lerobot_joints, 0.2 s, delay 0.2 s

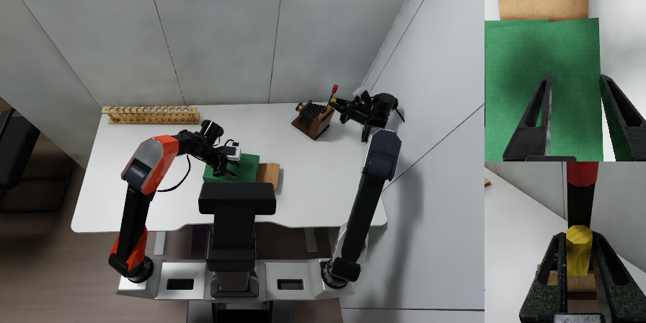R joints -22 138 -93 -36 67 -12, 573 -354 204, 66 73 -17, 74 -67 1, 17. L joints -32 126 -84 24 -39 60, 324 5 107, -10 -70 -71, -99 14 0, 37. Camera -114 -35 986, 48 2 -88, 2 -100 -1
{"right_j1.pos": -22.4, "right_j2.pos": 138.1, "right_j3.pos": -92.6, "right_j4.pos": -35.6, "right_j5.pos": 66.7, "right_j6.pos": -11.7, "right_grip.pos": 18, "left_j1.pos": -32.5, "left_j2.pos": 125.6, "left_j3.pos": -84.4, "left_j4.pos": 24.1, "left_j5.pos": -39.2, "left_j6.pos": 59.9, "left_grip.pos": 39}

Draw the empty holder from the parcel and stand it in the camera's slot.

{"right_j1.pos": -22.0, "right_j2.pos": 139.9, "right_j3.pos": -90.1, "right_j4.pos": -38.7, "right_j5.pos": 65.9, "right_j6.pos": -12.0, "right_grip.pos": 0, "left_j1.pos": -32.5, "left_j2.pos": 125.6, "left_j3.pos": -84.4, "left_j4.pos": 24.1, "left_j5.pos": -39.2, "left_j6.pos": 59.9, "left_grip.pos": 40}
